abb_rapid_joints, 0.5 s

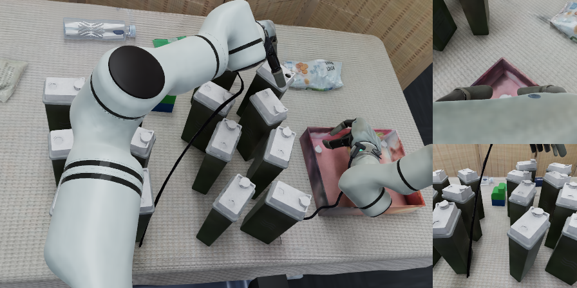R joints 63 -84 -9 -89 14 73 7, 455 -360 71, 52 46 -72, 67 -75 0, 31, tips -13 96 120, -29 121 145, -31 81 89, -41 86 70, -56 84 59. L joints -101 -93 -42 -44 107 -31 -73, 520 -162 244, -30 -67 -69, 95 -16 -26, 93, tips -11 71 140, -1 152 148, 13 80 96, 28 85 79, 41 88 64. Camera -5 199 853, 47 -28 -83, -14 -96 25
T_ROB_R: MoveAbsJ [62.5,-84.1,-8.9,-88.8,13.9,72.8,7.4], vmax, fine, tool0;
T_ROB_R: g_MoveTo 30.5;
T_ROB_R: Set_thumb [-13.2,96.3,120.0];
T_ROB_R: Set_index [-29.2,120.6,145.2];
T_ROB_R: Set_middle [-30.6,80.9,89.5];
T_ROB_R: Set_ring [-40.8,86.3,69.9];
T_ROB_R: Set_little [-55.8,84.1,58.9];
T_ROB_L: MoveAbsJ [-101.1,-93.0,-41.8,-44.1,107.1,-30.8,-73.3], vmax, fine, tool0;
T_ROB_L: g_MoveTo 93.3;
T_ROB_L: Set_thumb [-11.2,71.4,140.0];
T_ROB_L: Set_index [-1.5,151.8,148.5];
T_ROB_L: Set_middle [13.5,79.8,96.2];
T_ROB_L: Set_ring [27.6,85.3,78.9];
T_ROB_L: Set_little [41.4,87.5,63.6];

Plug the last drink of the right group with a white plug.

T_ROB_R: MoveAbsJ [62.2,-84.9,-8.8,-88.0,13.5,73.1,7.7], vmax, fine, tool0;
T_ROB_R: g_MoveTo 36.3;
T_ROB_R: Set_thumb [-13.0,96.6,119.5];
T_ROB_R: Set_index [-29.2,119.9,144.9];
T_ROB_R: Set_little [-55.7,84.1,58.8];
T_ROB_L: MoveAbsJ [-101.1,-92.9,-41.9,-44.3,107.2,-30.9,-73.6], vmax, fine, tool0;
T_ROB_L: g_MoveTo 94.0;
T_ROB_L: Set_index [-1.6,152.5,148.3];
T_ROB_L: Set_little [41.4,87.5,63.5];
